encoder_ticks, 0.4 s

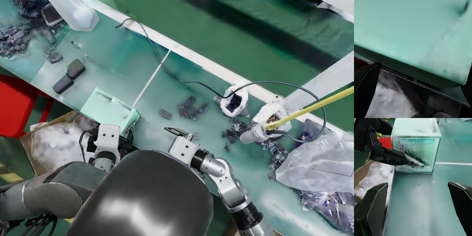R joints -34 -32 51 -21 20 18 36, 151 86 95, -6 94 -35, 100 7 0, 62. L joints 44 46 -25 -51 -35 3 64, 106 223 54, 65 42 -64, 42 -89 -17, 82. Camera 110 13 728, 18 11 -98, 54 -84 0
1665,1686,2631,1804,2272,2258,2452,62,2545,2573,1760,1470,1653,2087,2780,82

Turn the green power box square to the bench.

1680,1652,2610,1794,2281,2234,2469,62,2620,2699,1894,1499,1547,2018,2670,82
